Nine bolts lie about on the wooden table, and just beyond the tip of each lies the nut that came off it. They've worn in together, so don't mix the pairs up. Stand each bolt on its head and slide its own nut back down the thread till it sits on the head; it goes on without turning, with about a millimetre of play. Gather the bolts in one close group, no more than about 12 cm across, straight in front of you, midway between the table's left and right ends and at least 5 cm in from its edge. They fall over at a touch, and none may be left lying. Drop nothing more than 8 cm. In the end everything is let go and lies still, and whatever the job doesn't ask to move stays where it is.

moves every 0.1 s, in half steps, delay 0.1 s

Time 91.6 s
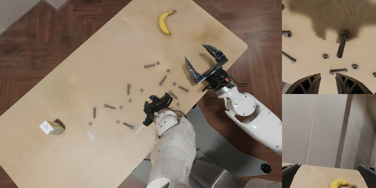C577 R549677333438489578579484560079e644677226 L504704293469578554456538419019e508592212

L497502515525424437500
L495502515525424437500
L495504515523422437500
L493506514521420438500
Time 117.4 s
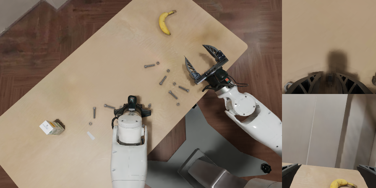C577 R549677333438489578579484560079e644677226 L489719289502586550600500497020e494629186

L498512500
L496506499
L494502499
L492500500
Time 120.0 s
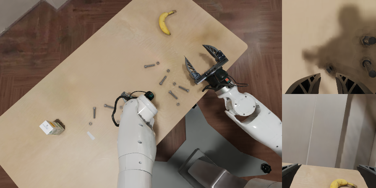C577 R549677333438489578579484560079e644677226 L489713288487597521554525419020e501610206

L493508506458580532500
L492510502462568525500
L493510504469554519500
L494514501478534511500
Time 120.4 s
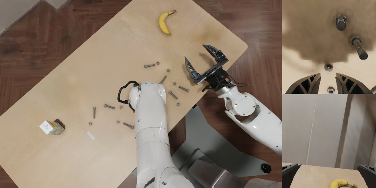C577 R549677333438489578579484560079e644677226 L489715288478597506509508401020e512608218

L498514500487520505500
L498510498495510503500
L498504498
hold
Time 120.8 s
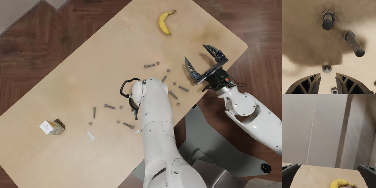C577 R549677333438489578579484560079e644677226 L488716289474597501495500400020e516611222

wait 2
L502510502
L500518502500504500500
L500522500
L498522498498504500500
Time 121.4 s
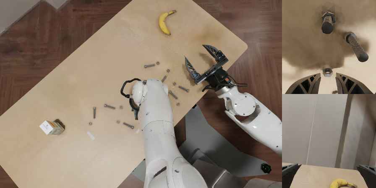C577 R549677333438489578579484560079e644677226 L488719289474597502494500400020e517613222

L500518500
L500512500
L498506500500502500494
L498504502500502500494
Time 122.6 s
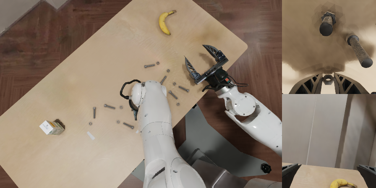C577 R549677333438489578579484560079e644677226 L489719289479598507499507400014e513612219

L494482499532452468500
L498488500533450464500
L496496499532450460500
L497502497529450457500
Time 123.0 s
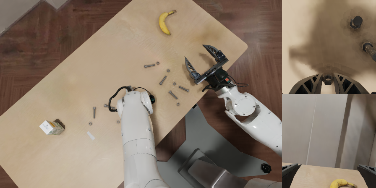C577 R549677333438489578579484560079e644677226 L488716290498597526537525411014e503611208

L498506498524450454500
L498508498522452452500
L494510499520454452500
L491512498518456451500
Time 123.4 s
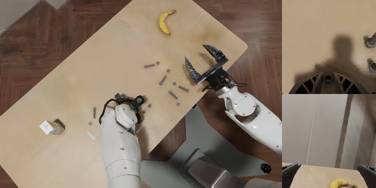C577 R549677333438489578579484560079e644677226 L488717290518588544572519434014e497618198

L494514499515464456500
L493516497510470463500
L493516497505480476500
L493514497503488485500
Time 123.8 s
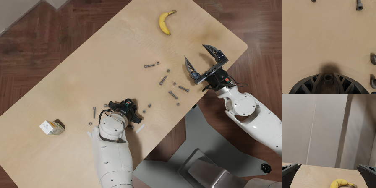C577 R549677333438489578579484560079e644677226 L488719291528579555587504450014e496625194

L498510498501496494500
L500510500
L500504502500500500514
L500504498500500500510
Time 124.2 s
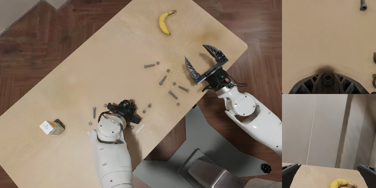C577 R549677333438489578579484560079e644677226 L487721290530577556588500453017e497628194

L500502500500500500506
hold
hold
hold
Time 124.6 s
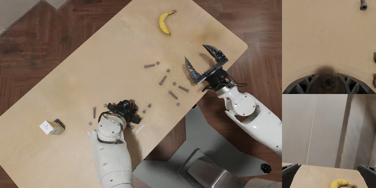C577 R549677333438489578579484560079e644677226 L487721290530577556588500453024e497627193

L500494498
L500488500
L497482497494478501500
L498482492486458503500
L508480492484448502500
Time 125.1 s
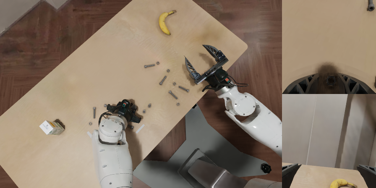C577 R549677333438489578579484560079e644677226 L485720289519581556595499468024e495625191

L512480499482442504500
L512486499486454503500
L515490501490470500500e503518493
L503498497496484499500e503516495
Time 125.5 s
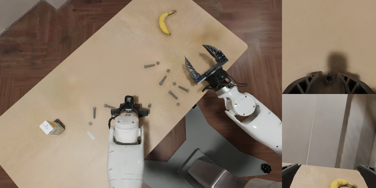C577 R549677333438489578579484560079e644677226 L486717289498587550600501502024e493624187

L504500501
hold
hold
hold
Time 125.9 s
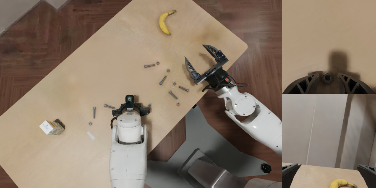C577 R549677333438489578579484560079e644677226 L487717289498586550600500504024e494626187

hold
L498508500498502500500
L500518500
L501522504500504500500
L503522503
L498516502
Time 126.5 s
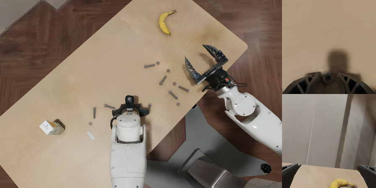C577 R549677333438489578579484560079e644677226 L486721289499587550600500502024e494627188

L500512502
L500506502500502500494
L502502502500502500494
L502500502500502502488
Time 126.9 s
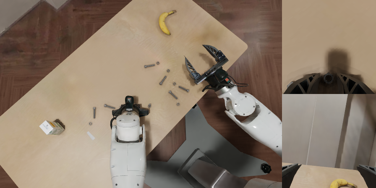C577 R549677333438489578579484560079e644677226 L486722289499587550600500501019e495628189

L502500502500502502489
L502500502500500500491
L502498502500500500493
L502498502500500500495
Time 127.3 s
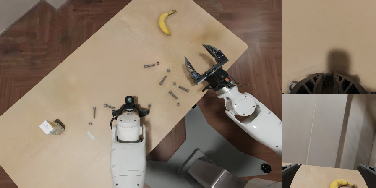C577 R549677333438489578579484560079e644677226 L486722289499587550600501501012e495628188

L502500502500500500495
L502486502500500500504
L502472502
L508440498507492503500
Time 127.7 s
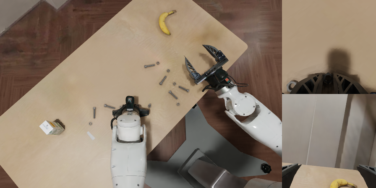C577 R549677333438489578579484560079e644677226 L487720289499587549600501501012e494627186

L513418493512482506500
L533428484518474508500
L545448480525466511500
L559476468528466508500
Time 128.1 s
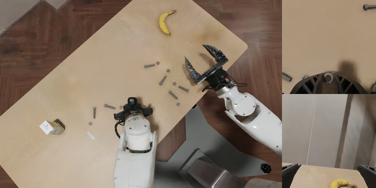C577 R549677333438489578579484560079e644677226 L489707286481579558597507523012e492627177

L560488466530466506500
L556500467530470506500
L555506469530474504500
L545514473523480503500
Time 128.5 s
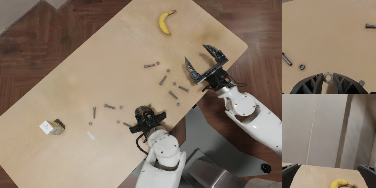C577 R549677333438489578579484560079e644677226 L498704281461562568588504546012e493634170

L538518477519486502500
L526516490512492499500
L518518496
L507506503
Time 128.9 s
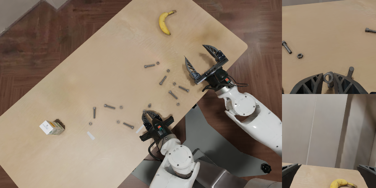C577 R549677333438489578579484560079e644677226 L503707278456556570585500553012e496640169

L502502502
hold
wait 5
L499502504
L495506507
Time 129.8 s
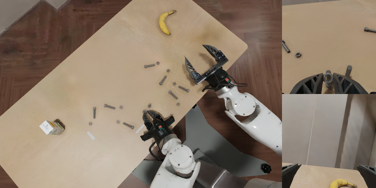C577 R549677333438489578579484560079e644677226 L503708278456556570585500553012e496641170

L496506509
L496506509
L497504507
L497502505
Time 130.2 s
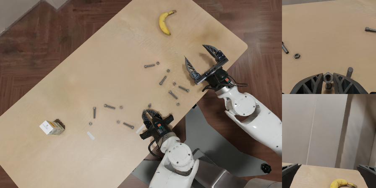C577 R549677333438489578579484560079e644677226 L502709279456556570585501553012e496641171

L497502505
L497502507
L497502507
L499500504
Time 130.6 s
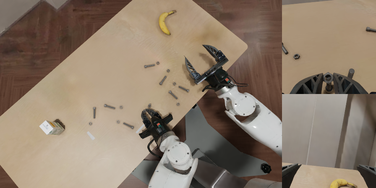C577 R549677333438489578579484560079e644677226 L502710280456556570585501553012e496641172

L499500504
L499502504
L499500504
hold
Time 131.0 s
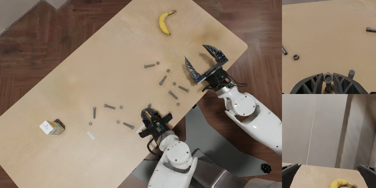C577 R549677333438489578579484560079e644677226 L501710281456556570585501553012e497641172

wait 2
L500502502
hold
L500504500493500495500
L500504500486500491500
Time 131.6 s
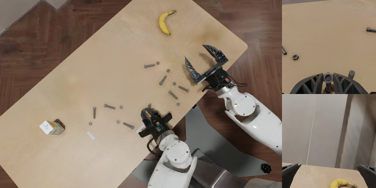C577 R549677333438489578579484560079e644677226 L501711281457558569585500553012e496641173

L500502500476500485500
L500504500469500480500
L500508500467500479500
L500512500465500479500
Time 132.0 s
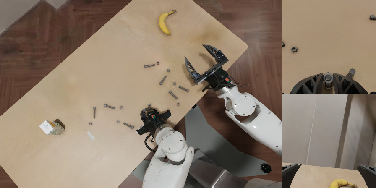C577 R549677333438489578579484560079e644677226 L501711281466576555585500553012e496638177

L498522500472500484500
L493518506481498490500
L494516501490498494514
L495506503498500498509
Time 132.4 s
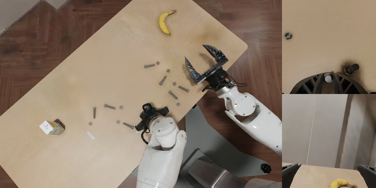C577 R549677333438489578579484560079e644677226 L502716281473587542585500553015e496637182

L498502500500500500505
hold
hold
hold
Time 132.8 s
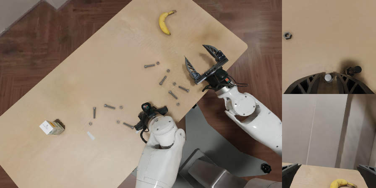C577 R549677333438489578579484560079e644677226 L501716281473587542585500553022e496636182

L500486500500500500505
L500472500500500500505
L482438500504504501500
L465414498509506504500
L425422496516508507500
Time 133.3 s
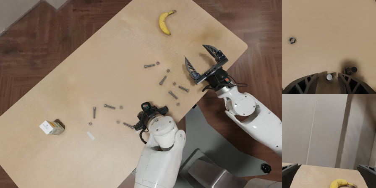C577 R549677333438489578579484560079e644677226 L498706280473585545586500551026e494633178

L402446493518512506500
L379482482518512508500
L375506481519510510500
L375530475514508509500
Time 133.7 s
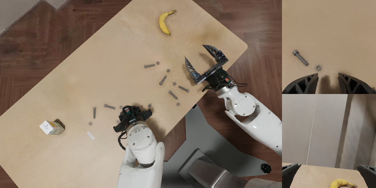C577 R549677333438489578579484560079e644677226 L478700280475576560591498542026e491627168

L378538476514508509500
L380544478514508509500
L384550477514508509500
L404550483512506508500
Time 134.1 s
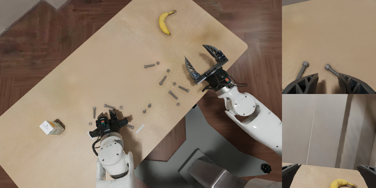C577 R549677333438489578579484560079e644677226 L456707277475566571594499534026e491628164

L428550487510504508500
L458538495505502505500
L478534495
L492516502
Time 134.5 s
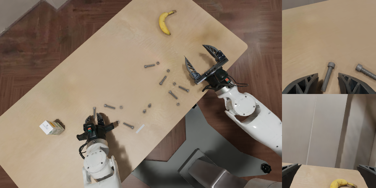C577 R549677333438489578579484560079e644677226 L446714276475562574595500532026e492632167

L498506498
hold
hold
L498512502
L497522505
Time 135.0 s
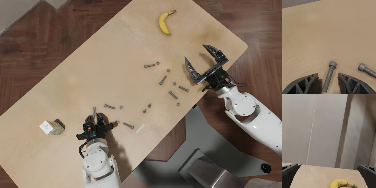C577 R549677333438489578579484560079e644677226 L445715277474562574595501532026e493634169

L497530507500502500500
L495530505
L495524503
L498516502
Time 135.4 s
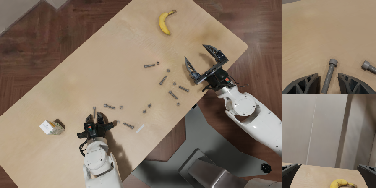C577 R549677333438489578579484560079e644677226 L445721278475562575595500531026e494636173

L498508500500500500494
L500506500500500500494
L500504498500500500488
L500502500500500500488
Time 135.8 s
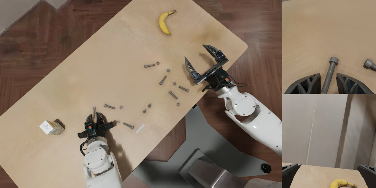C577 R549677333438489578579484560079e644677226 L445722278475561575595500531017e495637174

L500502500500500500490
L500502500500500500493
L500502500500500500494
L500502498500500500495
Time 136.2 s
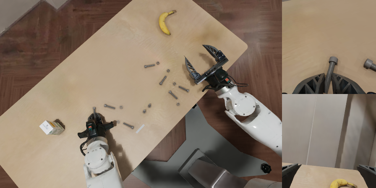C577 R549677333438489578579484560079e644677226 L445722278475561575595500531008e495637174

L500502498500500500495
L500502498500500500504
L502488500497504505500
L506474499495506507500
L520458498488522529500
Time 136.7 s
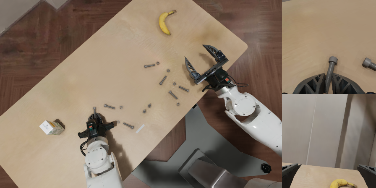C577 R549677333438489578579484560079e644677226 L445720278475562574596503529008e493634173

L534452498478538550500
L555458500472550559500
L566462500469554564500
L571474496467556565500
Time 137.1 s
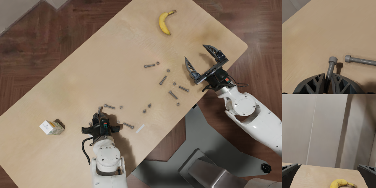C577 R549677333438489578579484560079e644677226 L454712277472565570589546493008e490626169

L573476498467558563500
L573482496467558563500
L575482498467558563500
L580488499466560561500
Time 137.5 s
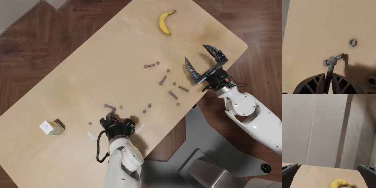C577 R549677333438489578579484560079e644677226 L468709276469568566547571448008e489616172

L578490499464560559500
L573494498462560560500
L573496498462562560500
L567502497462562558500
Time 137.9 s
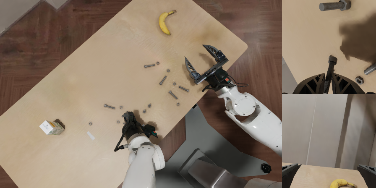C577 R549677333438489578579484560079e644677226 L484708276466571562488561422008e491605184

L563506496461562556500e541442591
L547510498467552546500e543458581
L536516496473542537500
L518518498483526524500
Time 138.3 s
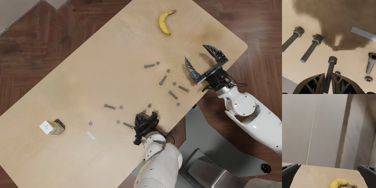C577 R549677333438489578579484560079e644677226 L494711275464574557442531425008e497597199

L510520498491514514500
L500512498497506507500
L500506498
hold
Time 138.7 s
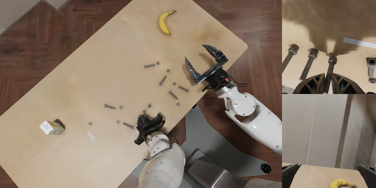C577 R549677333438489578579484560079e644677226 L496713275464574557435524428008e501596205

hold
L496498501
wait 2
L498502500498502500500
L498508502
L498508502497504503500
L502510502497504503500
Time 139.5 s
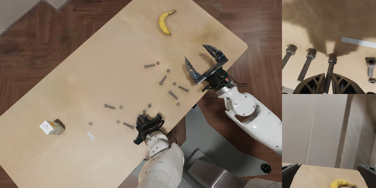C577 R549677333438489578579484560079e644677226 L495714275464574557434523428008e501596205

L500506500498502500514
L500504498498500500513
L500502498498500500509
hold
